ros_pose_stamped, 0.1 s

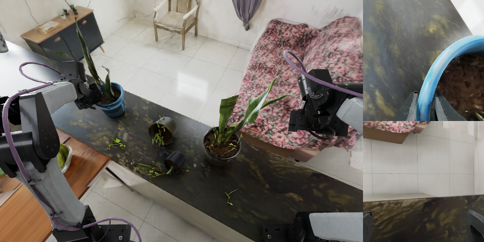R 288 -398 200, 23 -53 -82, -42 -81 41, 89. L 502 416 117, 59 17 -79, 50 -84 19, 14. Camera -42 41 692, 59 0 -80, -1 -100 0
right_pose: {position: {x: 0.2884, y: -0.3979, z: 0.2004}, orientation: {x: 0.936, y: -0.179, z: 0.168, w: 0.251}}
right_gripper: {position: 0.0889}
left_pose: {position: {x: 0.5023, y: 0.4160, z: 0.1171}, orientation: {x: 0.904, y: 0.280, z: 0.324, w: 0.004}}
left_gripper: {position: 0.0141}

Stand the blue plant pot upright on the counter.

right_pose: {position: {x: 0.2885, y: -0.3977, z: 0.2003}, orientation: {x: 0.936, y: -0.179, z: 0.169, w: 0.250}}
right_gripper: {position: 0.0896}
left_pose: {position: {x: 0.5123, y: 0.4084, z: 0.1124}, orientation: {x: 0.903, y: 0.258, z: 0.342, w: 0.025}}
left_gripper: {position: 0.0000}
